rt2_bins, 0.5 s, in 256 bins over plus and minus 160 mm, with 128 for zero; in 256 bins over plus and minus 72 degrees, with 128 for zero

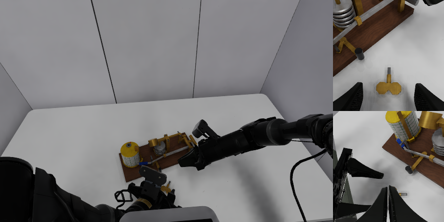R 279 -78 122, 6 82 -57, 79 -39 -47, 0. L 234 -12 46, 66 -38 -65, -51 -86 -1, 57. Camera -36 -13 635, 73 -4 -69, -7 -100 -1

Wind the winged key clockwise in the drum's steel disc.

0 128 128 128 128 128 128 255 133 125 115 128 128 128 107
